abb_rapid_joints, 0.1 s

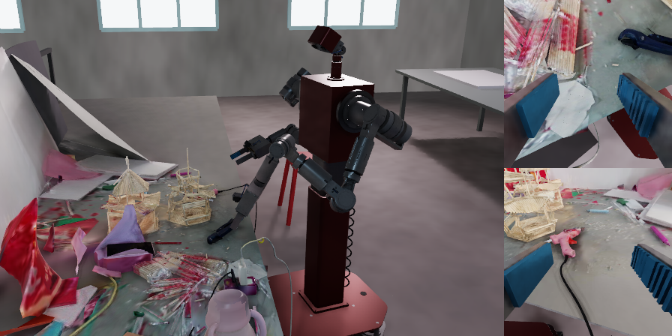R joints 46 -94 81 122 -34 -13 -153, 277 -391 139, 92 0 -40, -1 -100 -1, 74. L joints -122 -73 121 -109 -37 97 -7, 489 268 161, 33 -32 -89, -60 -79 7, 56. Camera 950 1678 888, -32 -88 -34, -94 34 0
T_ROB_R: MoveAbsJ [45.6,-93.9,81.1,122.0,-33.5,-13.1,-153.0], vmax, fine, tool0;
T_ROB_R: g_MoveTo 74.0;
T_ROB_L: MoveAbsJ [-121.8,-73.0,121.0,-108.7,-36.9,97.0,-7.0], vmax, fine, tool0;
T_ROB_L: g_MoveTo 55.8;

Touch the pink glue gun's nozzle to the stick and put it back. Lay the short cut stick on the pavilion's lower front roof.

T_ROB_L: MoveAbsJ [-121.4,-73.4,120.7,-106.3,-37.4,94.2,-4.1], vmax, fine, tool0;
T_ROB_L: g_MoveTo 55.7;
